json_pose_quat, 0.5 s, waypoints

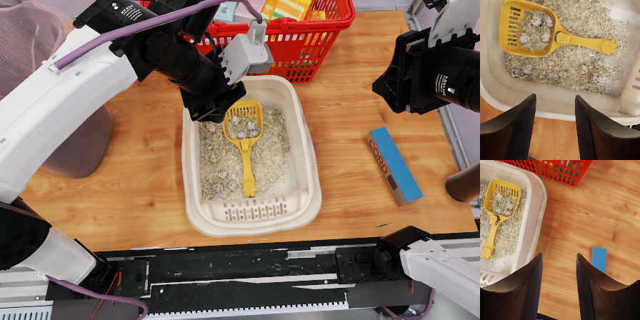R 237 -231 342, 78 26 -57, 32 -95 2, 31. L 278 32 227, 13 -51 -85, -97 -23 -1, 42. Camera -34 5 717, 38 -2 -92, -5 -100 0
{"right": {"position": [0.237, -0.231, 0.342], "rotation": [0.068, -0.872, -0.148, -0.461], "gripper": 0.031}, "left": {"position": [0.278, 0.032, 0.227], "rotation": [0.167, 0.751, -0.599, 0.220], "gripper": 0.042}}

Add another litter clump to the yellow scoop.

{"right": {"position": [0.241, -0.230, 0.351], "rotation": [0.076, -0.861, -0.139, -0.483]}, "left": {"position": [0.293, 0.047, 0.160], "rotation": [0.060, 0.751, -0.648, 0.114]}}
